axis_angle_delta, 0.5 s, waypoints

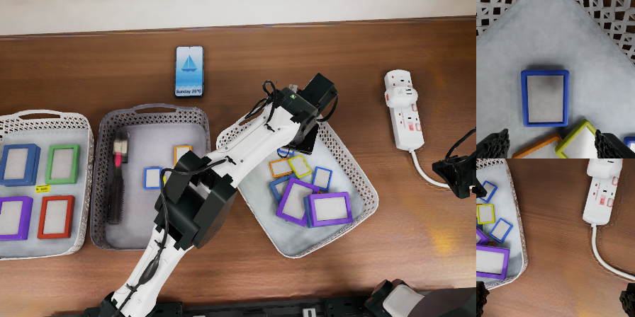R 241 -373 261, 53 23 -82, 24 -96 -11, 88. L 383 -107 56, 21 -11 -97, -32 -95 4, 55. Camera 16 28 905, 36 -1 -93, -4 -100 -1

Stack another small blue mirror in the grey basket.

right position: 0.0 0.0 0.0; rotation: -0.90 0.31 0.30 0.3
left position: 0.7 0.4 -0.6; rotation: 0.56 -0.44 0.70 2.4; gripper: 5.5
